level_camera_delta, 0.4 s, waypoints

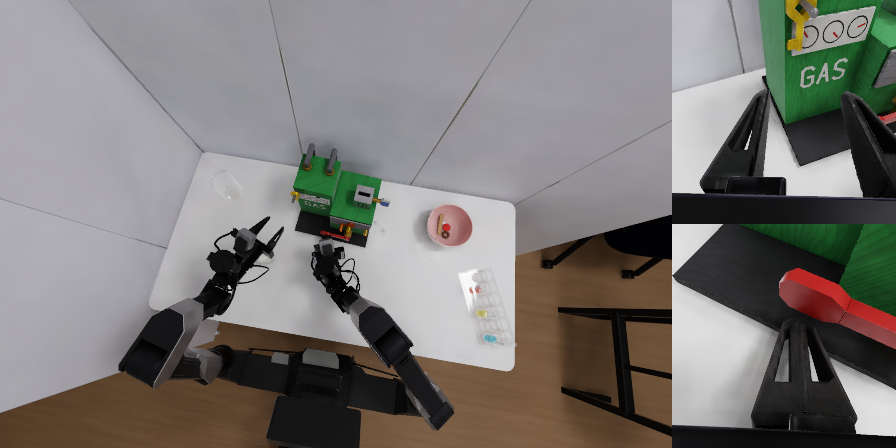R -38 926 212, -18 42 89, 98 0 20, 0. L -179 763 215, 56 16 81, 82 0 -57, 50. Camera 952, 0 96 27, 100 0 0

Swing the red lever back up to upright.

R498502509499498499500 L501500500501500500501
